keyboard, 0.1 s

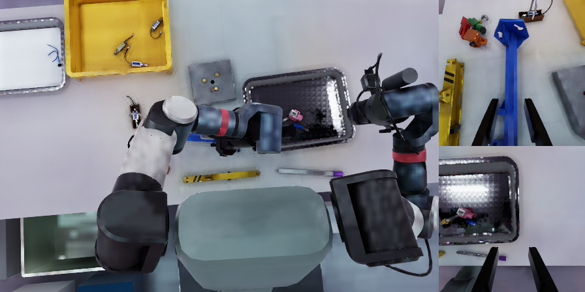R 423 988 205, 1 100 8, 100 -2 10, 45. L -11 1083 153, -59 81 3, 4 0 100, 39. Camera 1138, 0 99 11, 100 0 0

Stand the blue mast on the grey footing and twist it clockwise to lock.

L> a3 f6 s2 x1
